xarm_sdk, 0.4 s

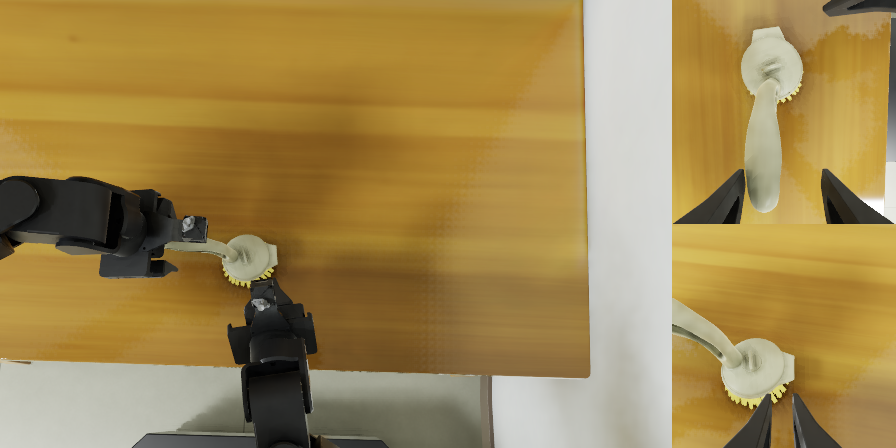R 394 -52 101, 83 15 -54, 18 -98 -1, 13. L 435 72 135, 1 -35 -94, -100 1 -1, 47. Camera 243 -145 1019, 25 1 -97, 3 -100 0
right.set_servo_cartesian([394.4, -52.2, 101.0, -179.1, -57.6, 9.4])
right.set_gripper_position(110)
left.set_servo_cartesian([434.7, 71.9, 135.1, -179.2, -20.4, -90.9])
left.set_gripper_position(399)

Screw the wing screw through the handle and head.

right.set_servo_cartesian([393.3, -48.8, 102.3, -179.4, -58.3, 10.2])
right.set_gripper_position(117)
left.set_servo_cartesian([440.2, 81.8, 160.0, -177.3, -21.3, -91.2])
left.set_gripper_position(408)
